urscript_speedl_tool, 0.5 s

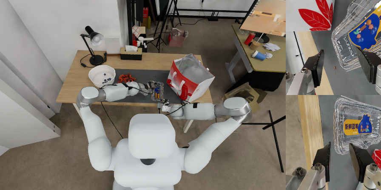R 179 1091 667, -21 68 71, 10 -71 70, 29. L 133 1059 816, 62 55 56, -33 83 -45, 46. Camera 1151, 2 83 56, 100 -2 0

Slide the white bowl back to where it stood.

speedl(in_tool([-0.012, 0.049, 0.019, 0.04, -0.27, 0.92]), a=5) # right
rq_move(179) # right
speedl(in_tool([-0.218, 0.050, -0.194, -0.26, -0.16, -0.79]), a=5) # left
rq_move(142) # left
